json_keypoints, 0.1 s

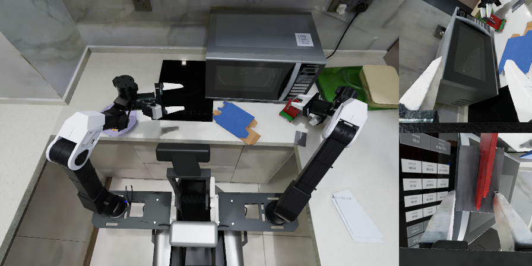R 463 -436 125, 63 66 -42, -74 67 -5, 49. L 329 67 294, 23 -97 -12, -47 0 -88, 77. Camera -147 -36 888, 49 3 -87, 4 -100 -2
{"right": {"points": [388.0, -514.9, 175.3, 488.8, -459.3, 126.9, 437.6, -412.8, 123.2]}, "left": {"points": [301.5, 183.1, 308.0, 306.4, 67.0, 250.9, 351.8, 67.3, 336.6]}}

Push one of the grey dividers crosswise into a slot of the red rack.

{"right": {"points": [386.9, -516.2, 155.8, 482.2, -459.6, 101.2, 439.1, -419.4, 99.5]}, "left": {"points": [301.5, 183.0, 308.1, 306.3, 66.9, 250.9, 351.8, 67.2, 336.8]}}
